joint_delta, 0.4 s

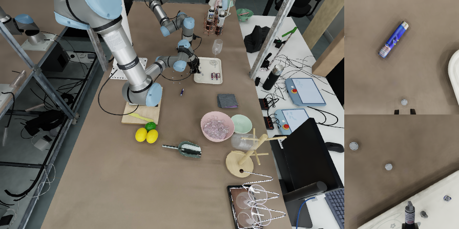R joints 30 -50 79 -59 92 -82, 550 -50 50, 41 22 -88, 36 85 38, 12. L joints -32 -131 -86 -94 -113 -135, 453 113 43, 0 0 -100, 93 -36 -1, 18. Camera 417 -1132 1011, -3 57 -82, 100 6 0

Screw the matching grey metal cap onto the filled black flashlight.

R528570465338513266488 L500500500500500500499
